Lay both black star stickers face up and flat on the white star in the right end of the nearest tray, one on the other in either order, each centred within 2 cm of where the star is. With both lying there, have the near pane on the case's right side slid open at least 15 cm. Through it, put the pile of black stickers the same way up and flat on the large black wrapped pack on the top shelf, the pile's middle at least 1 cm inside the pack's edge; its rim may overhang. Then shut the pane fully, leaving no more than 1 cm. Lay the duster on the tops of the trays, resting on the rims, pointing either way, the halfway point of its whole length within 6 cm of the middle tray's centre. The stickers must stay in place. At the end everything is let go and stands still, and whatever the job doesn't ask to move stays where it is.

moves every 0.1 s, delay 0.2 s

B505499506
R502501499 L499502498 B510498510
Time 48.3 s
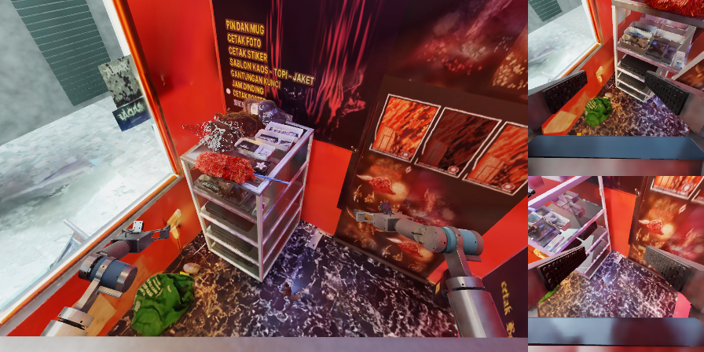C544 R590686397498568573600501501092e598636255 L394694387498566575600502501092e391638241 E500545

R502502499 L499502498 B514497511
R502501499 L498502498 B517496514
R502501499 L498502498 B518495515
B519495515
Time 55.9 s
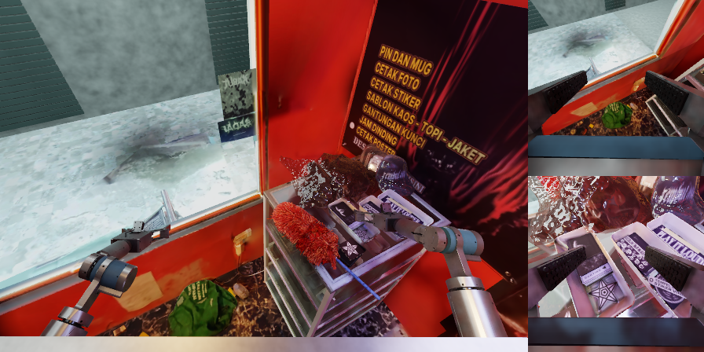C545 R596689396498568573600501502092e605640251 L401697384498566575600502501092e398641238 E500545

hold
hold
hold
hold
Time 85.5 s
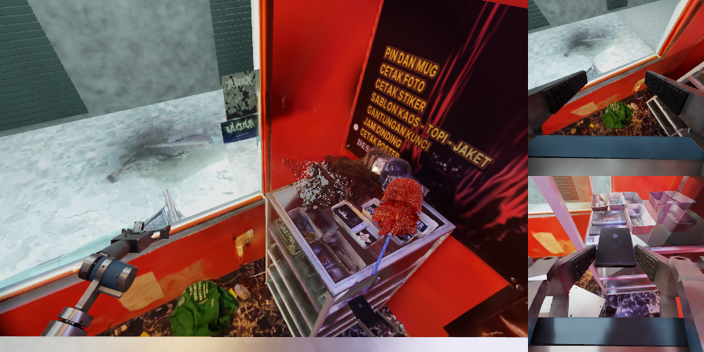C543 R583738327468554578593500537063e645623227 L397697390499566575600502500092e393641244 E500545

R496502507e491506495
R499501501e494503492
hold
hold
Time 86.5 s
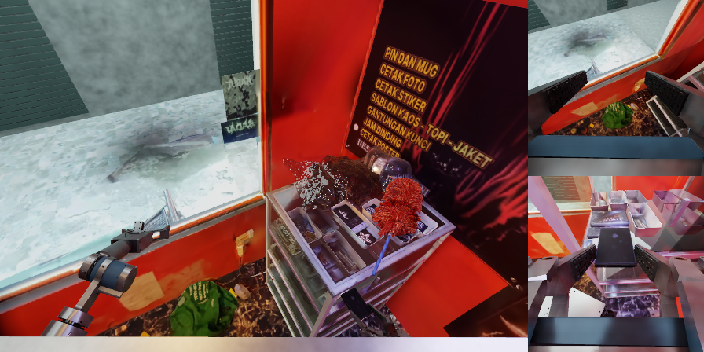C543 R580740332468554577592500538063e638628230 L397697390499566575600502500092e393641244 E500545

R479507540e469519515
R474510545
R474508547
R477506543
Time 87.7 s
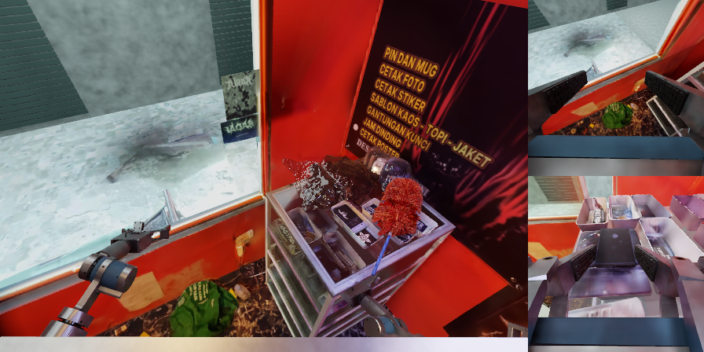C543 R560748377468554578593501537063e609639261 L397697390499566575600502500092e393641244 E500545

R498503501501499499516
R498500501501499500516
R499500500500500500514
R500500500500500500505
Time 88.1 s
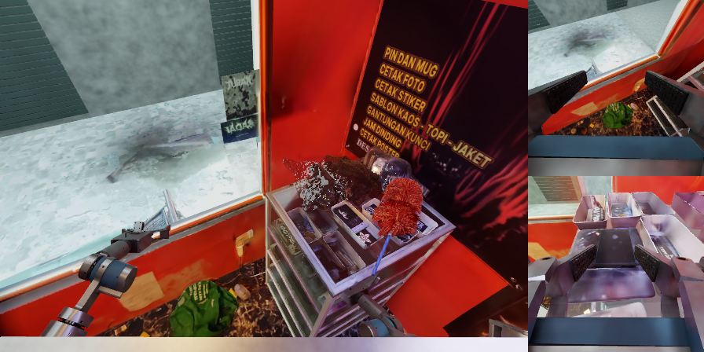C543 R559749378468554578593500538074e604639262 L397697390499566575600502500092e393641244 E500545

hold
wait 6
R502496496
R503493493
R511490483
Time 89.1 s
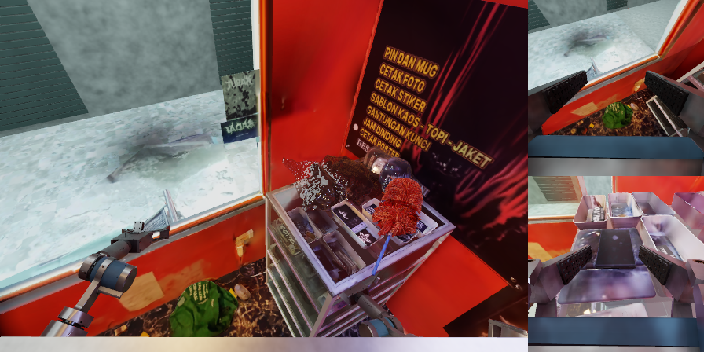C543 R557748377468554578592500538077e606639259 L397697390499566575600502500092e393641244 E500545

R514487475
R524490463
R527492454
R529493450499500500460e536488458
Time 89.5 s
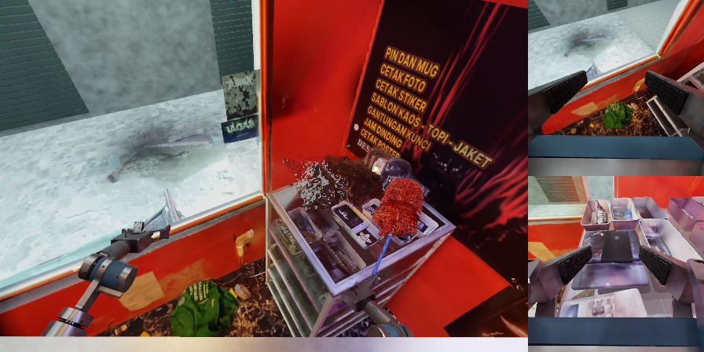C543 R563743367468553578592500538077e614639246 L397697390499566575600502500092e393641244 E500545

R529490451500500500460e537483462
R530489451499501500460
R529489451499500500460
R531489462499501500468e533477477
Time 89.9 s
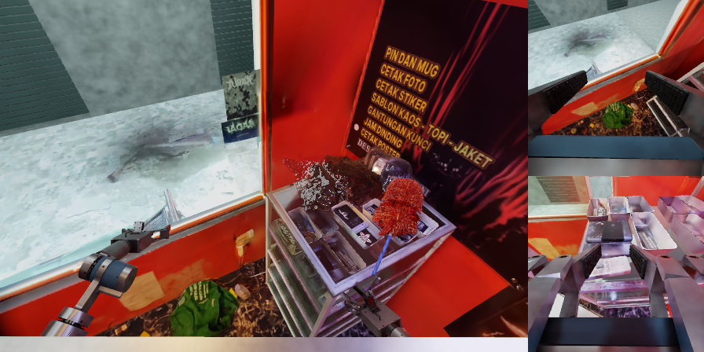C543 R574739346468554578592500538032e628633230 L397697390499566575600502500092e393641244 E500545

R534491473499501499483
R539492490498502499500
R543492505497502498500
R544492515496503499500
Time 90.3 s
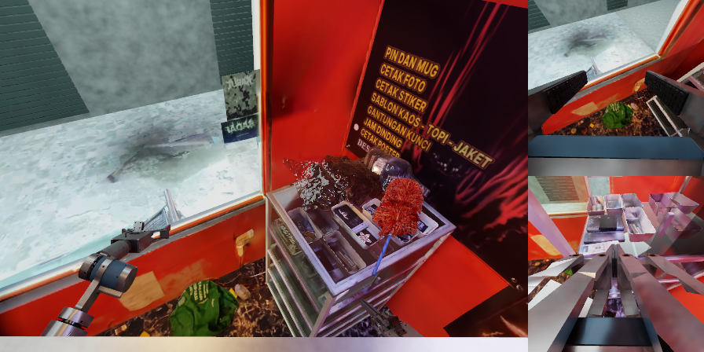C543 R588735335469555577593500537000e640625222 L397697390499566575600502500092e393641244 E500545

R545493520496504499500
R534494523497503498500
R522495523
R507497522499501500500e494506508
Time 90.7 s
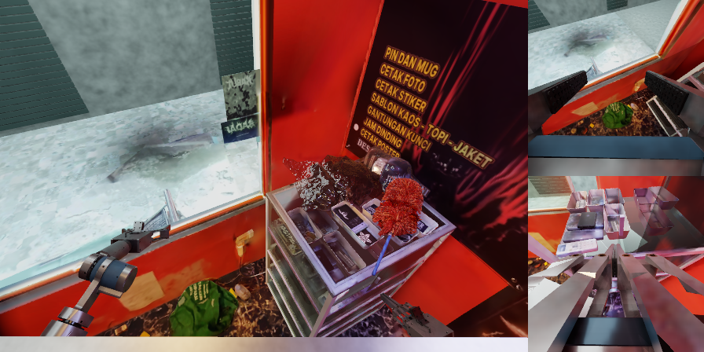C543 R607733342474561575595500533000e645622223 L397697390499566575600502500092e393641244 E500545

R498498522
R493499516
R494499512e483511498
R496499507e486508496
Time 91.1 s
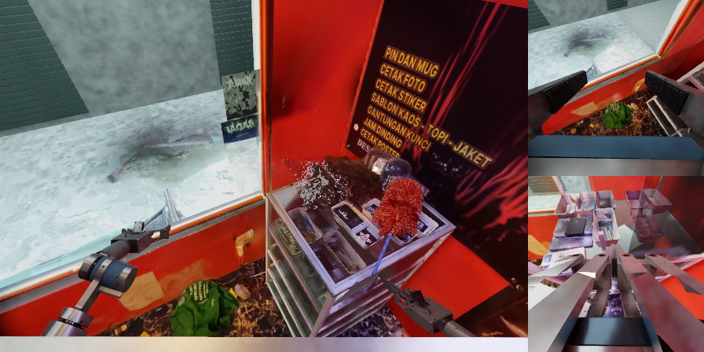C543 R607732350475561575595500532000e642624226 L397697390499566575600502500092e393641244 E500545

R499497504500502502500
hold
hold
hold
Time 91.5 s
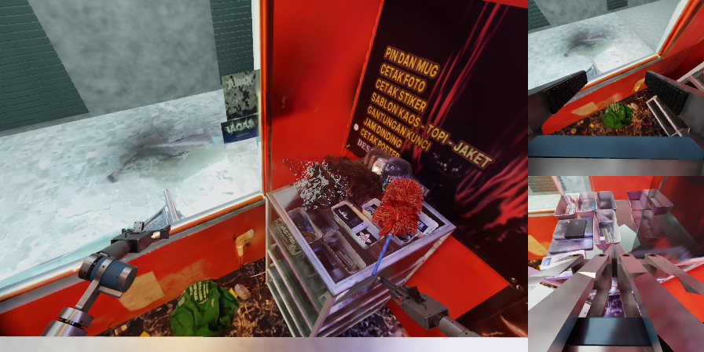C543 R606731353475561575595500532000e639626225 L397697390499566575600502500092e393641244 E500545

hold
R497500498
R494500497500501501500
R490500495
R488500494
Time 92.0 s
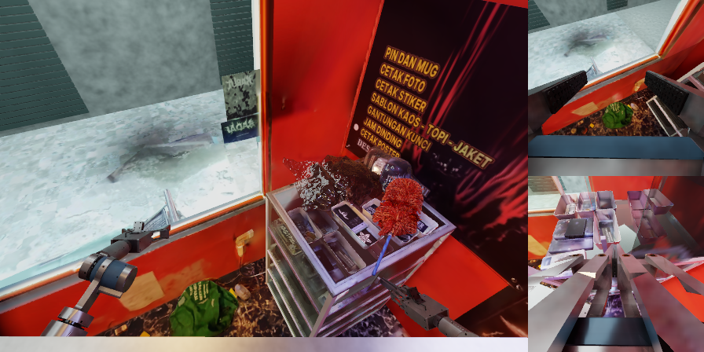C543 R605731352475561575595500531000e635628223 L397697390499566575600502500092e393641244 E500545

R480500490
R472500486
R466500483
R464500482
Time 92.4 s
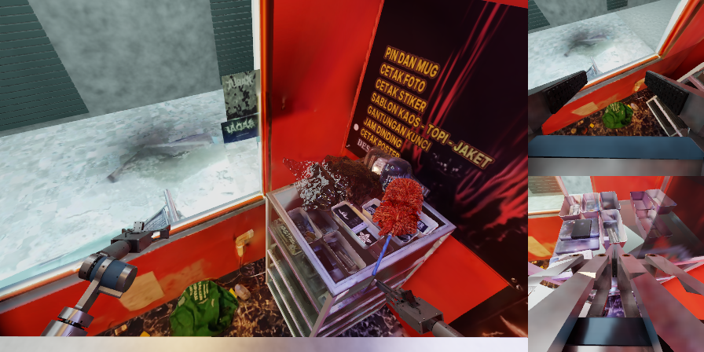C543 R596731348476561576595500530000e625631216 L397697390499566575600502500092e393641244 E500545

R464501481
R465501482
R464500482
R465500482e460500482
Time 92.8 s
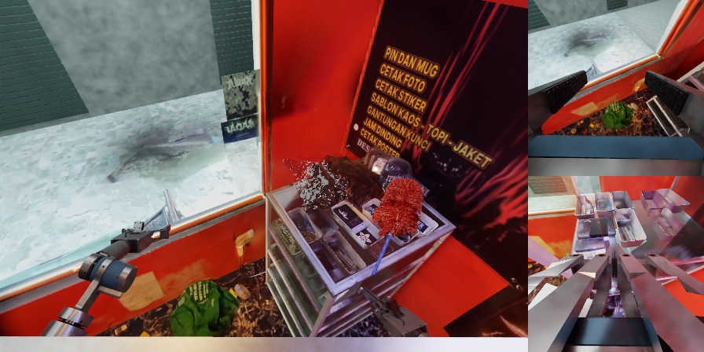C543 R583731342476561576595500530000e612633209 L397697390499566575600502500092e393641244 E500545

R464500482
R467500483
R472500486
R478500489
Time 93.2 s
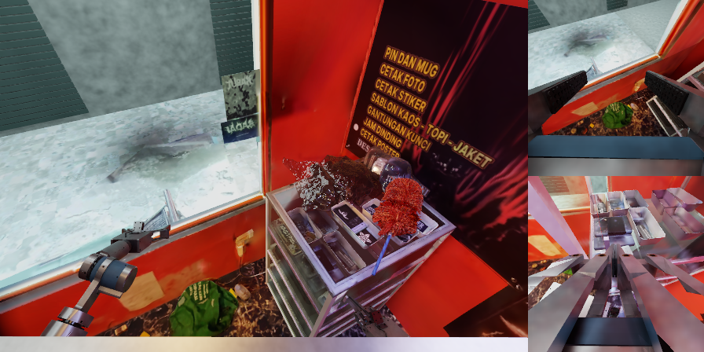C543 R568731334476561576595500530000e598632202 L397697390499566575600502500092e393641244 E500545

R485500492
R491500495
R495500497
hold
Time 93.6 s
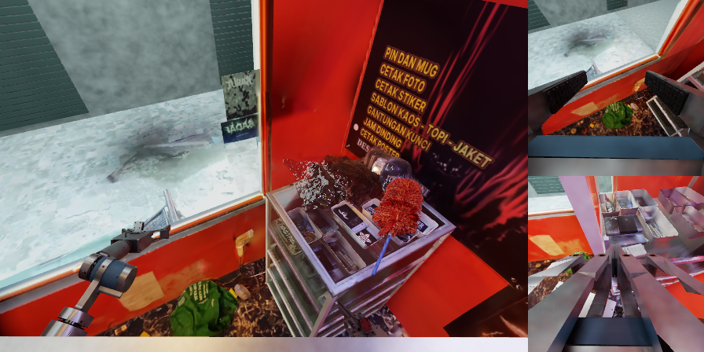C543 R561731331476561576595500530000e591631199 L397697390499566575600502500092e393641244 E500545

hold
hold
R502500496
R506500493
R513500487
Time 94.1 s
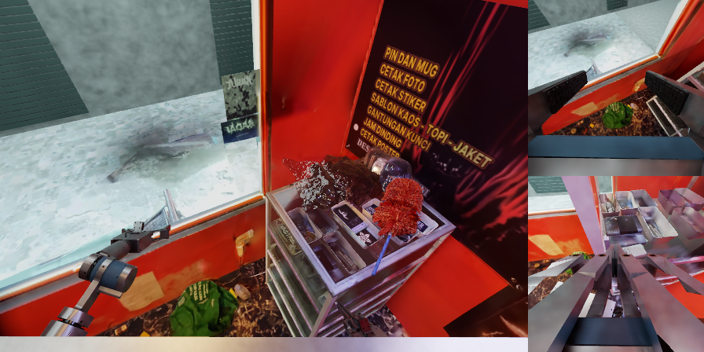C543 R562731331476561576595500530000e592631198 L397697390499566575600502500092e393641244 E500545

R519498481
R521497478499500500540
R522496477499500500540
R516497483500500499537
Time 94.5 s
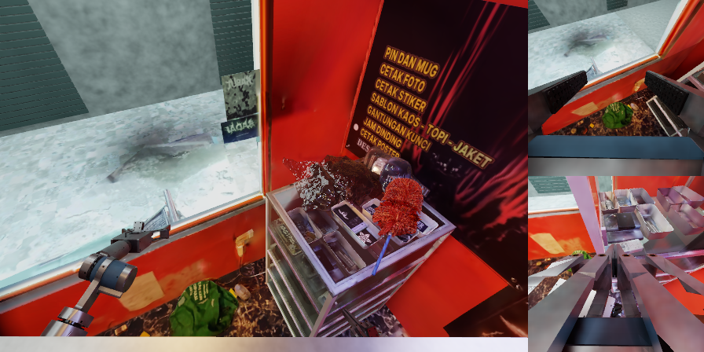C543 R567730323475561575595501531007e599628194 L397697390499566575600502500092e393641244 E500545

R509498490500500499518
R504499495500500500506
R502500499
hold
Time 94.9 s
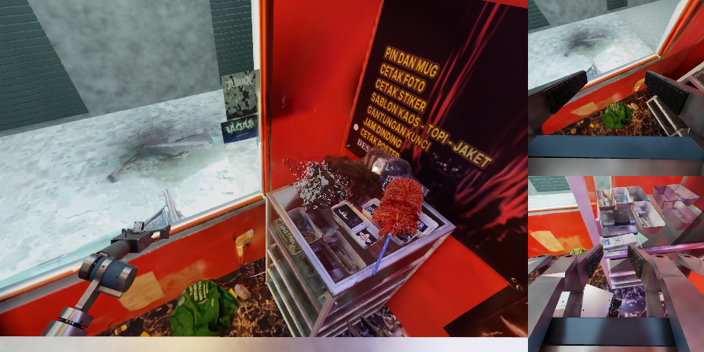C543 R572729318476561575595500531043e605625191 L397697390499566575600502500092e393641244 E500545

hold
hold
hold
hold
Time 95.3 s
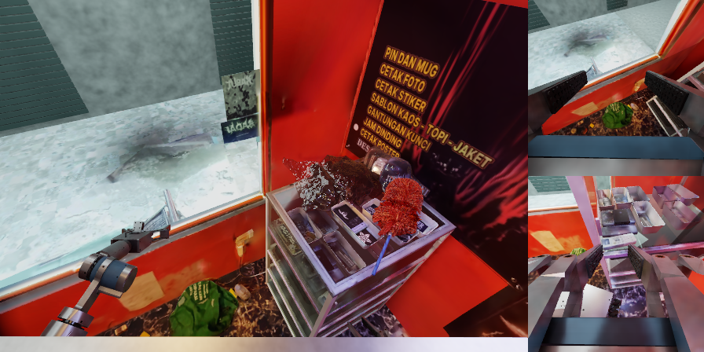C543 R572730318476561575595500531043e605625191 L397697390499566575600502500092e393641244 E500545

hold
hold
hold
hold
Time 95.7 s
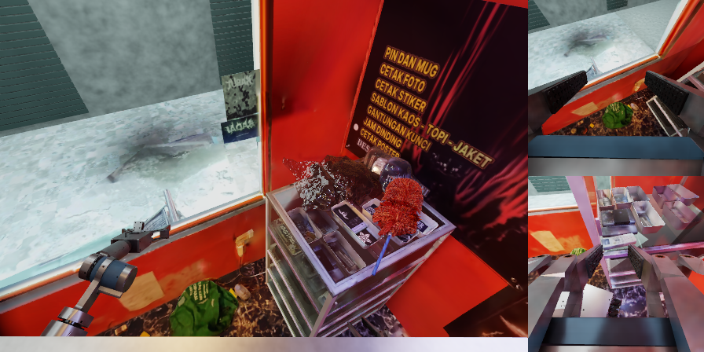C543 R572730318476561575595500531043e605625191 L397697390499566575600502500092e393641244 E500545

hold
hold
hold
hold
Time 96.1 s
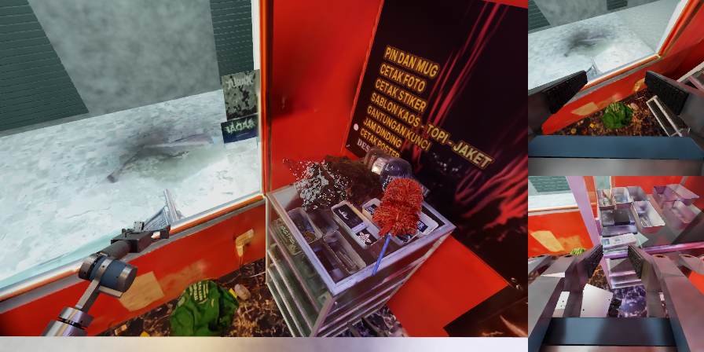C543 R572730318476561575595500531043e605625191 L397697390499566575600502500092e393641244 E500545

done
